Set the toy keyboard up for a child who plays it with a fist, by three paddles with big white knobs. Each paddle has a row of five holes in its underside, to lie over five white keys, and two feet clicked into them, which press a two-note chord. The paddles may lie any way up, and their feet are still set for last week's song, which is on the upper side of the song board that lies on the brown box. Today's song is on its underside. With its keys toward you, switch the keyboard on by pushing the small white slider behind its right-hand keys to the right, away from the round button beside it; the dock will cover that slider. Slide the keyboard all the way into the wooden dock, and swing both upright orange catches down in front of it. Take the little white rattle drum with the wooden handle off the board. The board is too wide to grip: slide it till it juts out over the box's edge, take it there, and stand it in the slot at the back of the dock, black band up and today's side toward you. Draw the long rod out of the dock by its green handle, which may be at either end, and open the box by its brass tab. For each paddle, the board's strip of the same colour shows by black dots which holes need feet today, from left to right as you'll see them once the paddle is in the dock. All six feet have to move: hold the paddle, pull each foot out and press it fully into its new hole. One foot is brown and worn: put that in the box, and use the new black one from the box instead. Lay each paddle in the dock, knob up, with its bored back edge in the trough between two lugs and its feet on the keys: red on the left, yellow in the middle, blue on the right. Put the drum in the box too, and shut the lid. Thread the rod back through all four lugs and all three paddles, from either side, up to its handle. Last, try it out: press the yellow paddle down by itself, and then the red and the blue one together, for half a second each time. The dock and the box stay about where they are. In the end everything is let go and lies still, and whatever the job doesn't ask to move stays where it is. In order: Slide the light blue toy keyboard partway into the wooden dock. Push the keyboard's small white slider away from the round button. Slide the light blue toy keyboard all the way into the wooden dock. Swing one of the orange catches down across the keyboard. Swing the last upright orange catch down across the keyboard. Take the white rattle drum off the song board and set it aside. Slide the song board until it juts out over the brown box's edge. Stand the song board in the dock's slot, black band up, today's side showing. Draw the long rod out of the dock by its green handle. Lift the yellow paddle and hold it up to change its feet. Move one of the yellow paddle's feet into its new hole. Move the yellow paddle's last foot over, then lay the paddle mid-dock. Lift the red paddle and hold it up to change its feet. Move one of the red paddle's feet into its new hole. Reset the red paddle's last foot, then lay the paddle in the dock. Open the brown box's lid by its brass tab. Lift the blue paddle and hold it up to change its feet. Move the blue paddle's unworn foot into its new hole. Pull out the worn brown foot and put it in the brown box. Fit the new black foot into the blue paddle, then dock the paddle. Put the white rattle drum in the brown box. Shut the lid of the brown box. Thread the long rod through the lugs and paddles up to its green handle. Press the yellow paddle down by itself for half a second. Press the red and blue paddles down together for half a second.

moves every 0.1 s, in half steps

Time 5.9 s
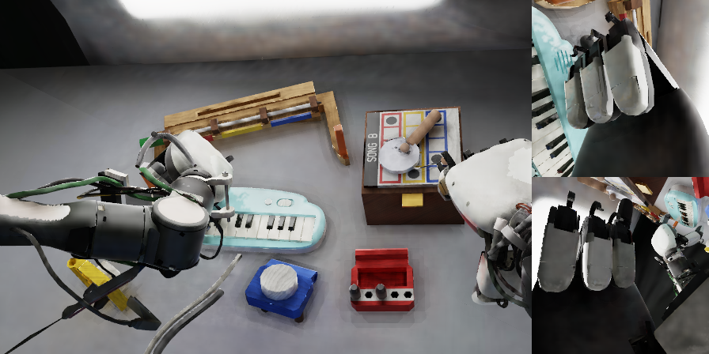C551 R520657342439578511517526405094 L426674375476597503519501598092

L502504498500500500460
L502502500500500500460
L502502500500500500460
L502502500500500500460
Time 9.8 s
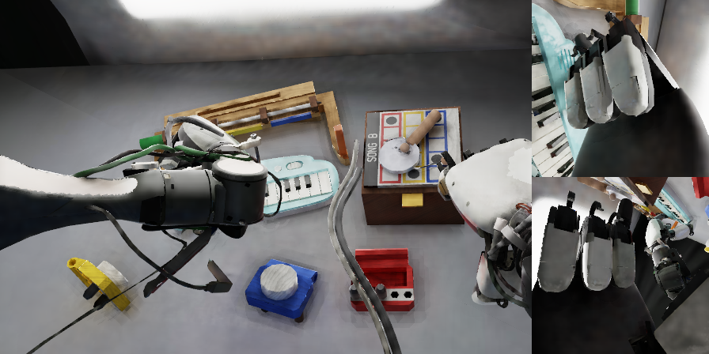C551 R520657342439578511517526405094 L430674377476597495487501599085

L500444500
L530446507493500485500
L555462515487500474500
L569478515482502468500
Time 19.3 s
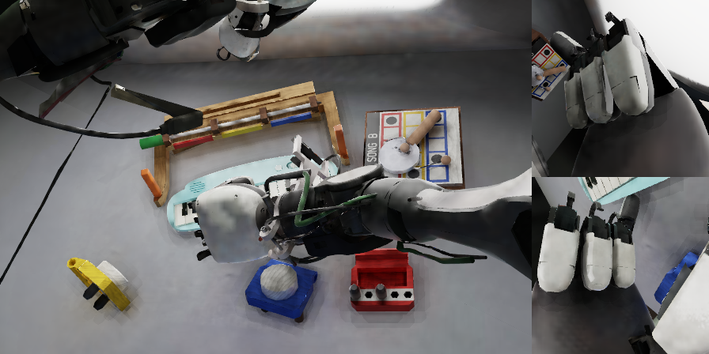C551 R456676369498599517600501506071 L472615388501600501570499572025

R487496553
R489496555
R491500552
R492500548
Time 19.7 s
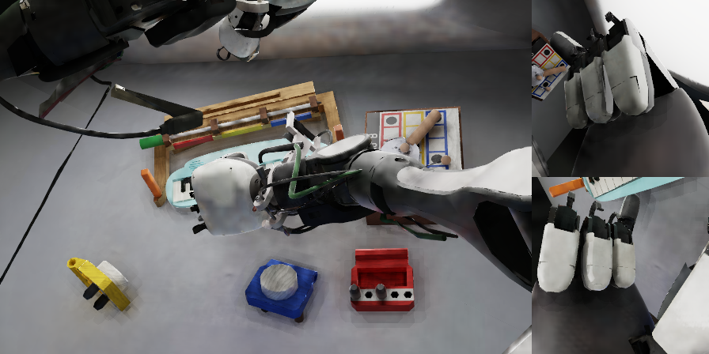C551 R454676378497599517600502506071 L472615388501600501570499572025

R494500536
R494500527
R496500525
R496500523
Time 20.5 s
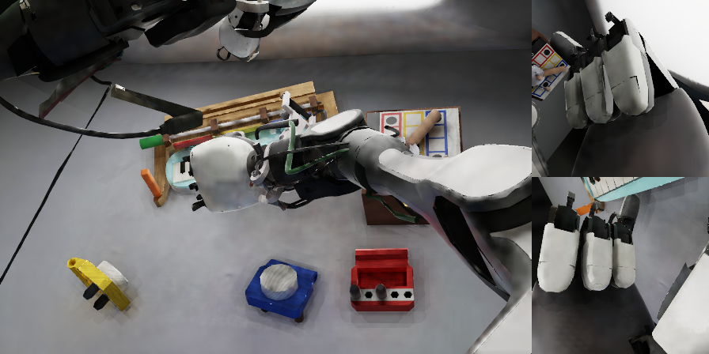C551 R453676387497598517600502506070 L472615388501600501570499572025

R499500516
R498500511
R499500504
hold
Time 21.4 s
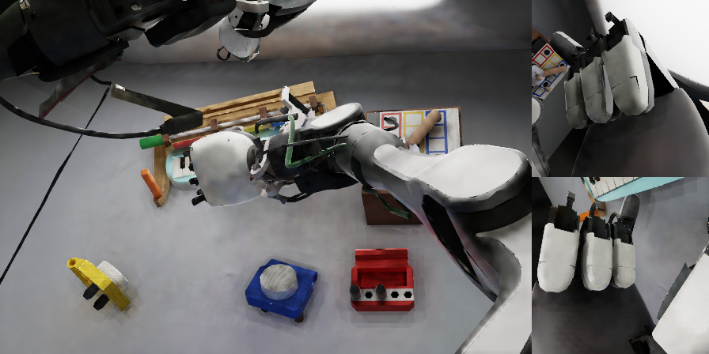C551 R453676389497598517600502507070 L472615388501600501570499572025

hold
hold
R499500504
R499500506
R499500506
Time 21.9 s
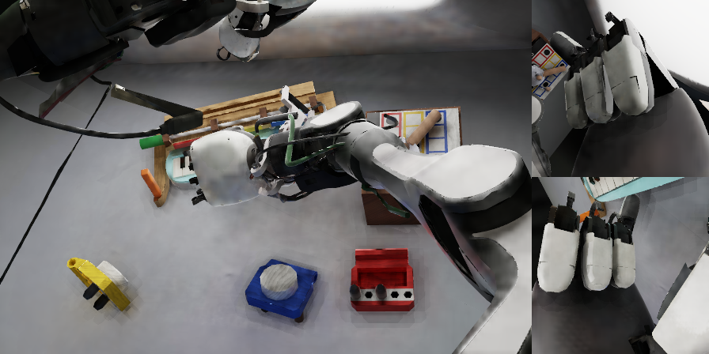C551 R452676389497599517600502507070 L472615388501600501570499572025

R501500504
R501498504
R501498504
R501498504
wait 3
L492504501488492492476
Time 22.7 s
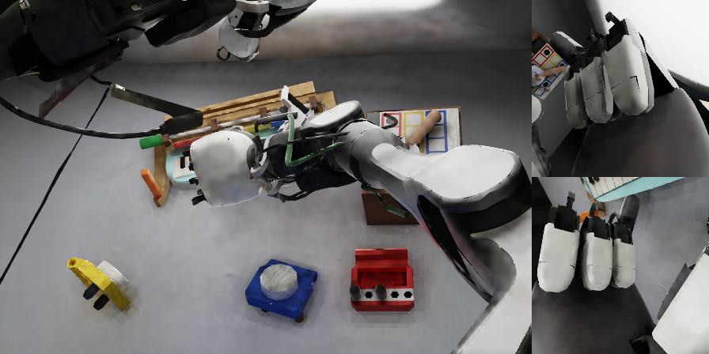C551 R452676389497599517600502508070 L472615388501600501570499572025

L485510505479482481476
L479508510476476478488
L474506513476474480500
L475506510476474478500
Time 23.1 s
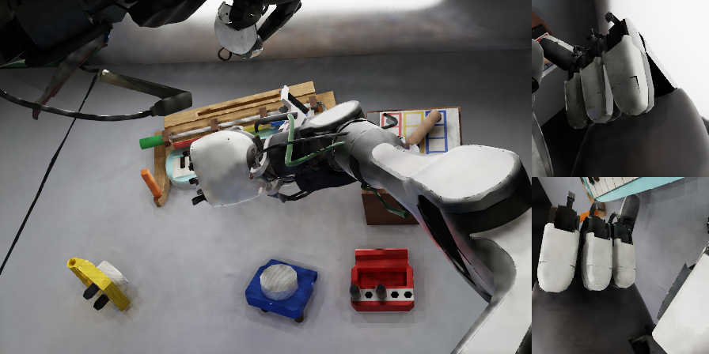C551 R452676389497599517600502508070 L470617387518597483558503581000

L477508508476476478500
L475510508476476480500
L475512508476474480500
L477512508476474480500
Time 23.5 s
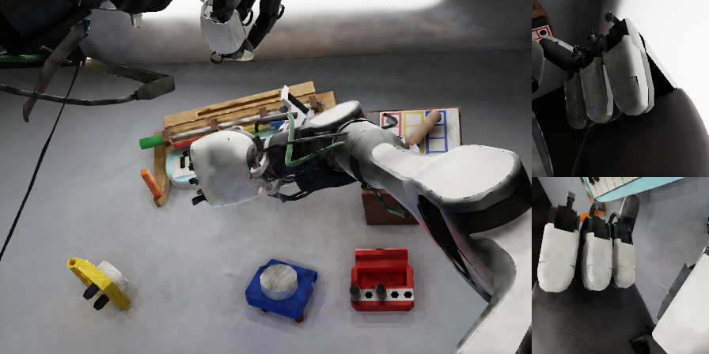C551 R452676389497599517600502508070 L467619386536589471545510589000

L477512508476474480500
L475512506476474480500
L475514506476474480500
L475514508476474480500
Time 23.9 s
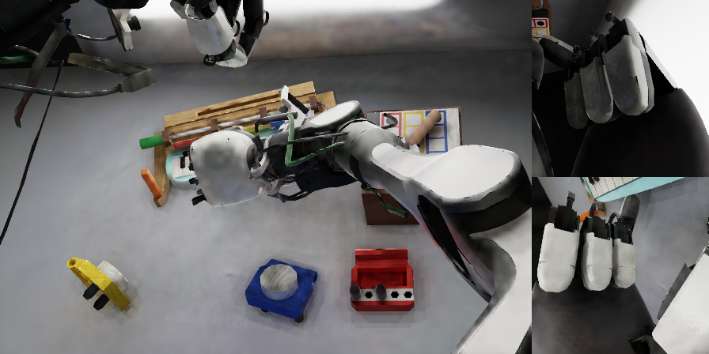C551 R452676389497599517600502508070 L464622386554576464532521592000

L475512508477474482500
L473512509477474482500
L475512506477474482500
L473514507477474482500
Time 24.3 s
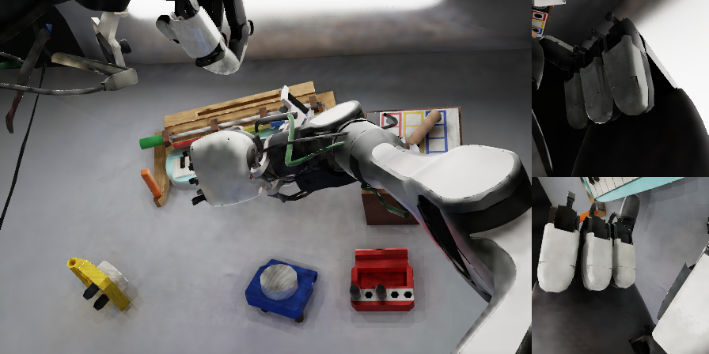C551 R452676389497599517600502508070 L461624386570561463520533592000

L473514507477474482500
L473514507475472482500
L475514506475472482500
L475514506477472484500
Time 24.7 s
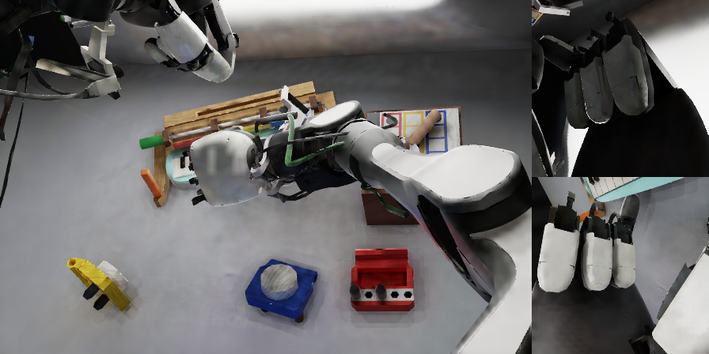C551 R452676389497599517600502508070 L458626386584544468509547588000

L473514507477472484500
L472514505475474484500
L472516505475472484500
L473516507475472484500
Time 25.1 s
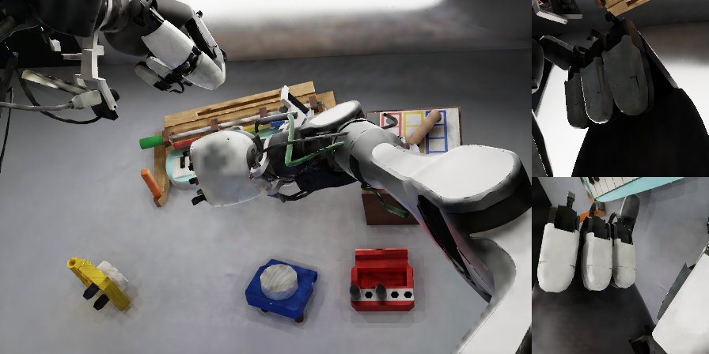C551 R452676389497599517600502508070 L456628386593530476501560580000

L472516505477474486500
L472516505475472486500
L472516505475472486500
L474516500475472486500
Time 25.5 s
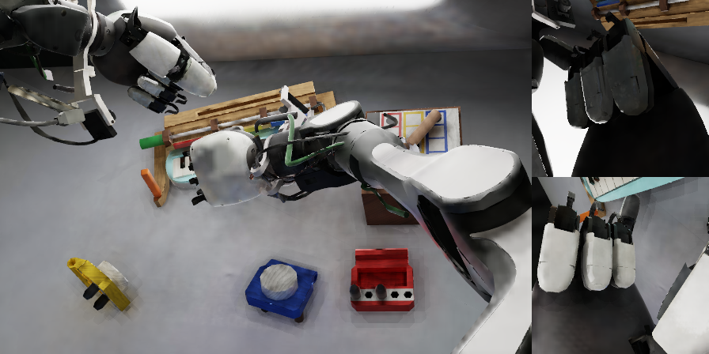C551 R452676389497599517600502508070 L452630386599514492495576565000

L477516498475474486500
L475516498476474488500
L476516500476472488500
L476516500476472488500
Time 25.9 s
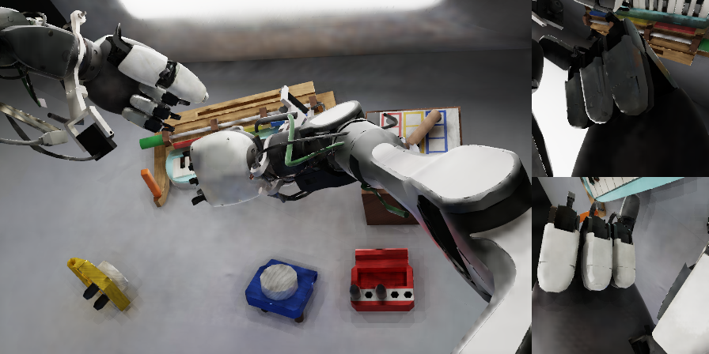C551 R452676389497599517600502508070 L449633386599504510492587549000

L474516500476474488500
L473516498476474488500
L476516500474472488500
L478514500476474490500
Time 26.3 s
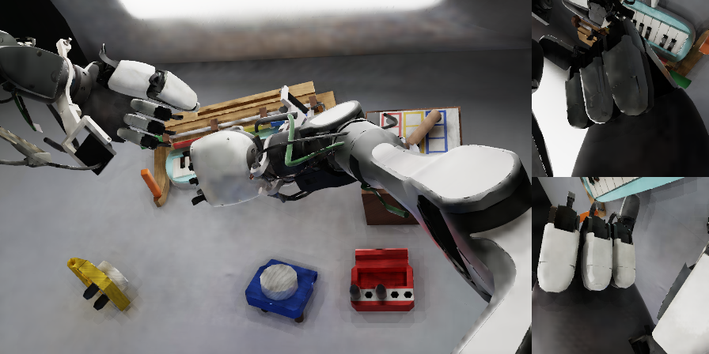C551 R452676389497599517600502508070 L445635386596498529493595531000

L480514499481478493500
L482512499485484494500
L484510499485484494500
L484510501483480493500
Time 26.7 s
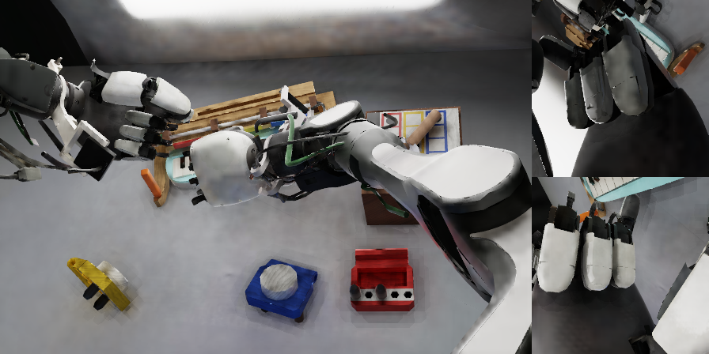C551 R452676389497599517600502508070 L443637386591498542495598518000

L484510499483482493500
L487508498491490497500
L492504499
hold
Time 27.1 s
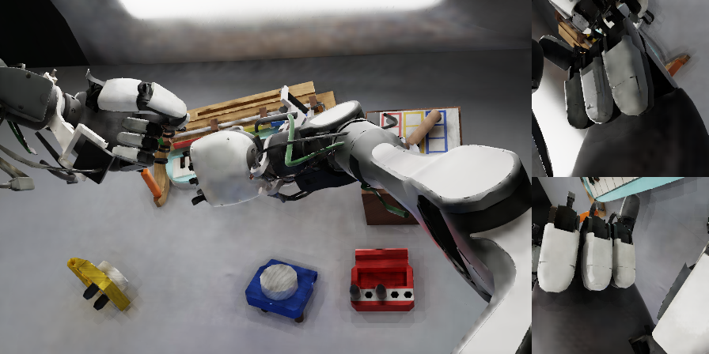C551 R452676389497599517600502508070 L441638385588498548496599511000

hold
hold
L492504501489488496500
L486510500478476492500
L481514497474474490500
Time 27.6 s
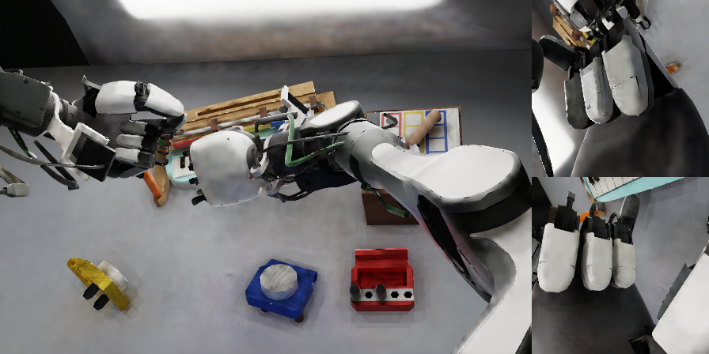C551 R452676389497599517600502508070 L440639386582499557500600502000

L479516495474474490500
L479514495474472490500
L479516495474472492500
L479514495476474492500
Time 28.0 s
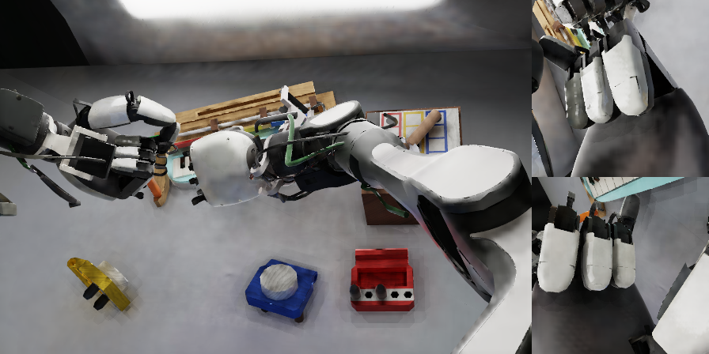C551 R452676389497599517600502508070 L436642385569506572508598484000

L481514495476474490500
L479514497474472490500
L481514497474472492500
R501482484 L481512497474474492500
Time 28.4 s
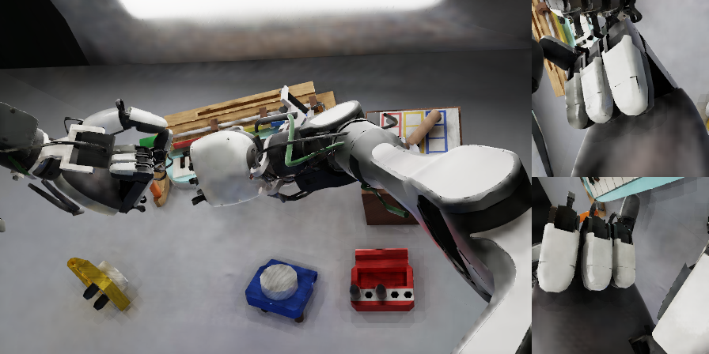C551 R452676389497599517600502508070 L433644385556515582518594470000

R507464468 L483512495474474490500
R511452472496508501500 L481514497474472490500
R525456478490518502500 L481514495476472492500
R532472482486526502500 L481514495476472492500
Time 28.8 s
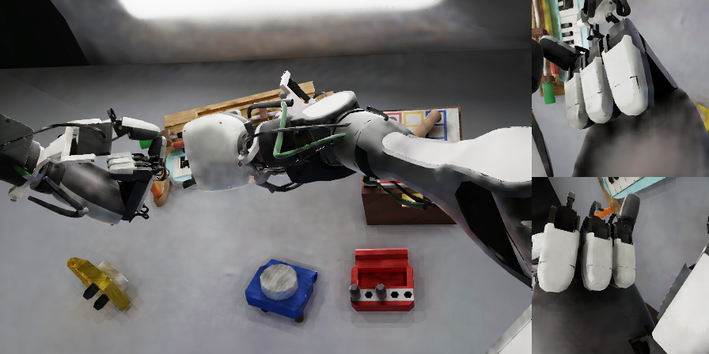C551 R455666388499599516600502495070 L429647385538529588534584458000

R532482484483532505500 L481512495476474490500
R530488485483534505460 L481512497474474490500
R528488485485534505460 L482512499474472492500
R527486489485534507460 L483512497476472492500
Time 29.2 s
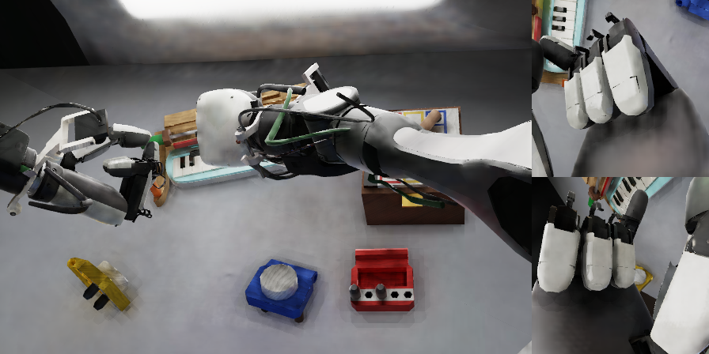C551 R462662389499600508595504468036 L425649385522543588549573452000

R527486493485536507460 L485512496476472490500
R528488497487536506472 L483512497476472490500
R528490499489536506488 L482512499476472490500
R525496494489536506500 L481512497476472490500
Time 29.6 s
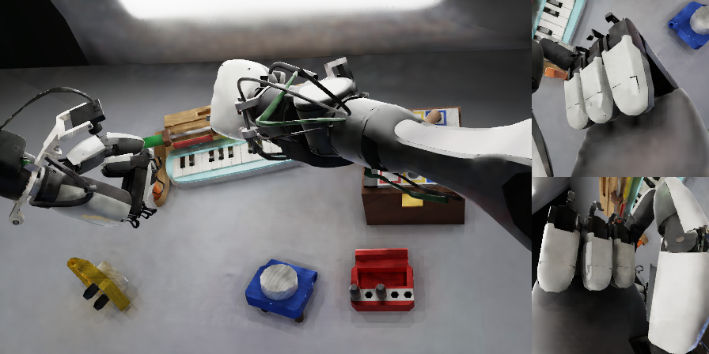C551 R469658391496600502581504442001 L422652385508557582564560452000

R525498490489536508500 L483512497476472490500
R522502484490534510500 L484512499476472490500
R522502484493534509500 L484512499476472490500
R522504484497530505500 L480510501476472492500
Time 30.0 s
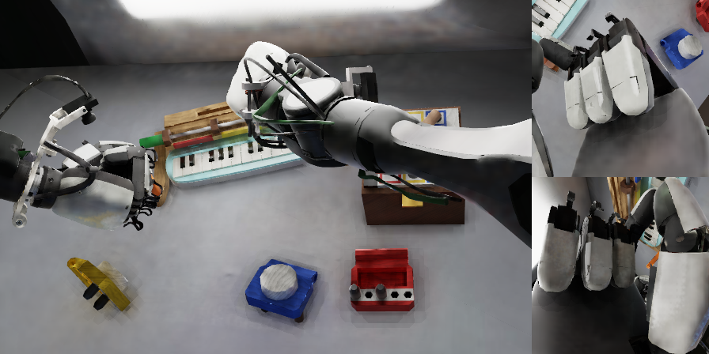C551 R475657391489599499561506421001 L419654384497571570577546457000

R515508481495530507500 L477510506476472492500
R516512485493532509500 L481508505478472490500
R523512492493534509500 L480510503478470490500
R523514494495536509500 L484514499476472490500
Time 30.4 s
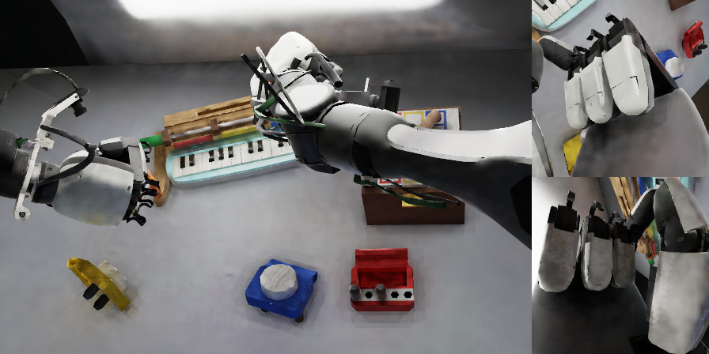C551 R481657390485599500541506409001 L416656384490582557587535465000

R519514495496538511500 L486514500476472490500
R515516493496536511500 L486514500476472490500
R513518494498536511500 L486512500478472490500
R513518496499532508500 L486512500480476489500
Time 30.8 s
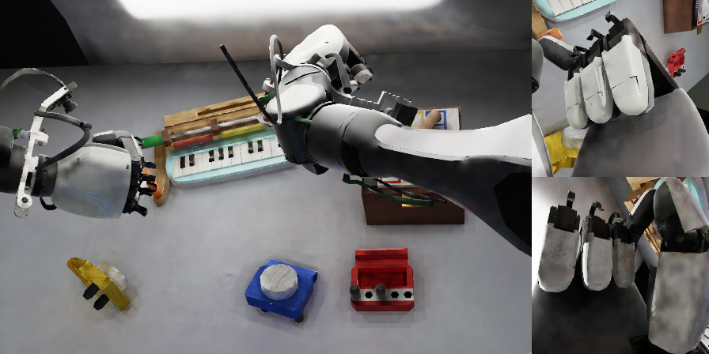C551 R489658391479598506509508401001 L412659384487592537596522481000

R509518494499524506500 L488510502482480491500
R505520493497518505500 L488510502485482494500
R497516492497510505500 L494506503493490497500
R495516493499508506500 L500502502
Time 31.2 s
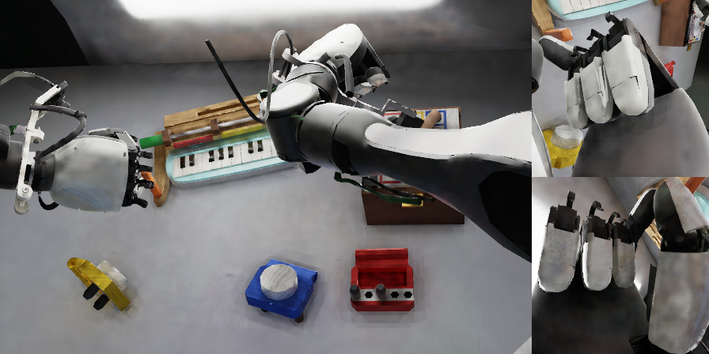C551 R492659391478597510493508401001 L410660384487595528598517489000

R497516494501512506500
R501516494501514504500
R503518493499514504500
R497518492499508504500
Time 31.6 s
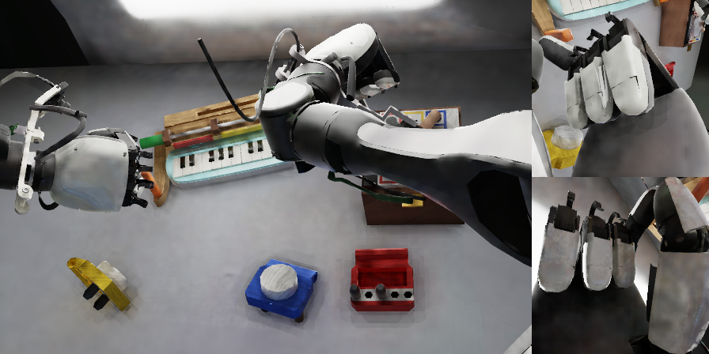C551 R494659391478596514482510402001 L410660384487595528598517489000

R491516493
R489514494
R487514494498494502500
R489514494498494502500
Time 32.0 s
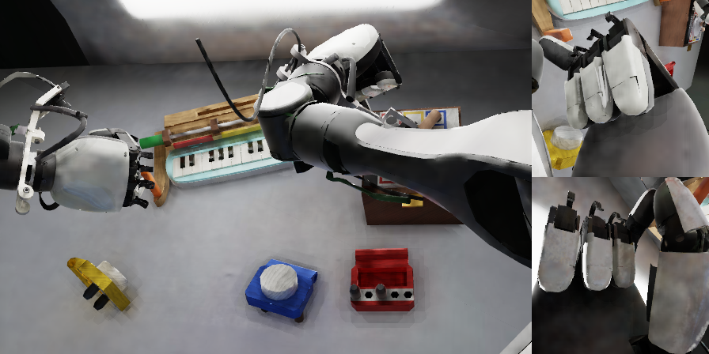C551 R494660391478596515479510403001 L410661384487595528598517489000

R489514494498494502500
R491512493
R493506497
R495506497
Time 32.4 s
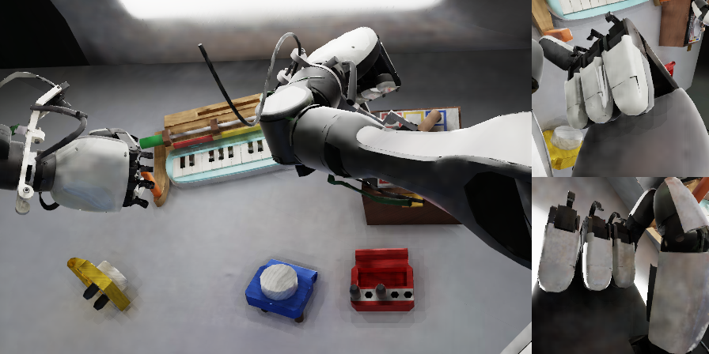C551 R494660391478596515481510402001 L410661384487595528598517489000

R495506497
R495504497
R495504497
R497504496
R497504496
R498504498
R498504498
R498502498
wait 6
R493524497498498500500 L500522500
R491546495 L500544500498500500500
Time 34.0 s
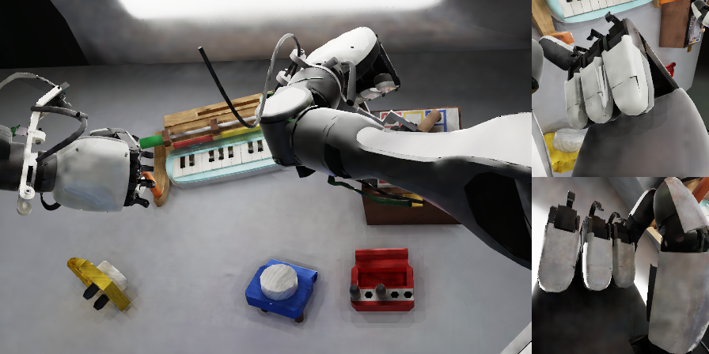C551 R494660392478596516482512402001 L410662385487595529598516490000

R468538493496498503500 L526534496
R451532484495498505500 L554512495
R500500500500500500500 L500500500500500500500
R500500500500500500500 L500500500
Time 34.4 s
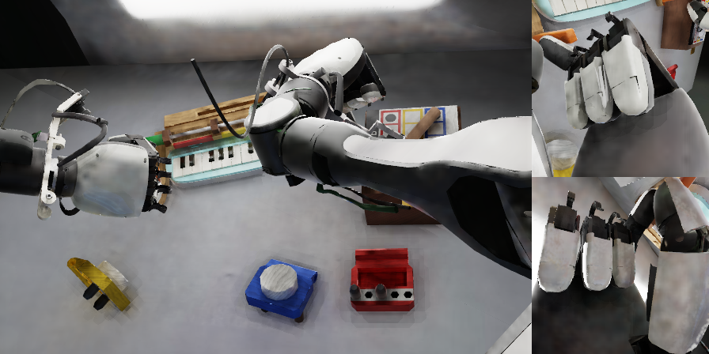C551 R489664390475596513483509402000 L414666384487595527598517489000

R507492505 L492504499
R519482515507504495500 L501498506
R519478515507504495500
R519478515507504495500
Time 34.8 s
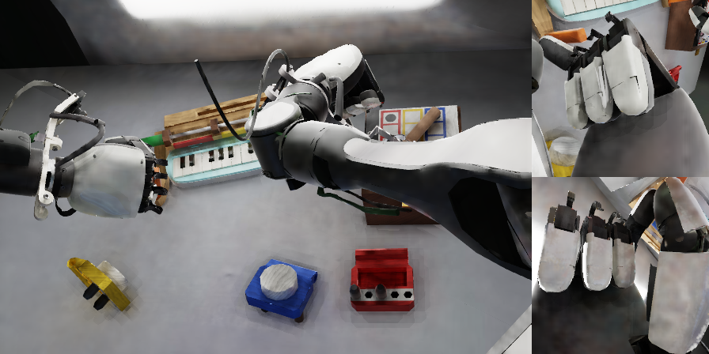C551 R488665390474596512483508402000 L413666385485595527598518490000

R517478515507502495500
R517480515507502495500
R512484512505502495500
R510488509
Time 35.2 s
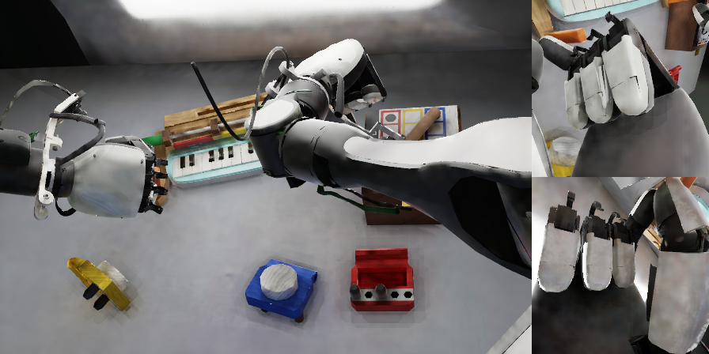C551 R490663391476596515483511402000 L413666385485595527598518490000

R505494505
R502498502
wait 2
R502504502502510498500 L522496498
R502508502505520493500 L546494498
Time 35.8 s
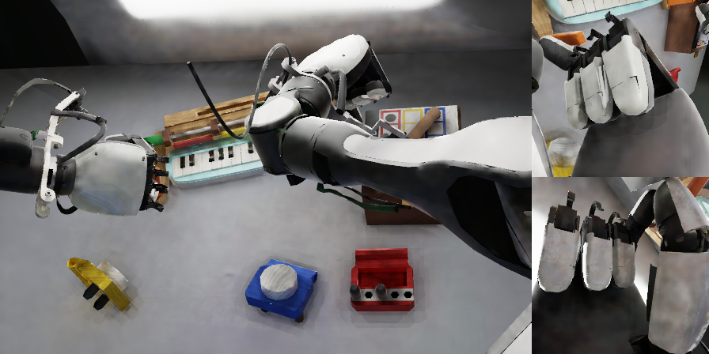C551 R492662392479596518478513403000 L414665385484595526598519492000

R486504498505524493500 L557498502
R465504496503520495500 L560506504
R450508494504516497500 L551520503
R450508494504514497500 L545528501
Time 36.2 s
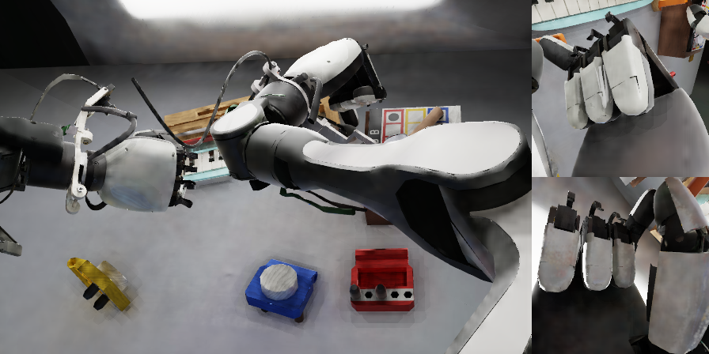C551 R489663392486596524465518408000 L423667386485595527598518491000

R461506495502510498500 L530524499
R475504496 L522524498
R487502498 L516524497
R494502499 L514524498
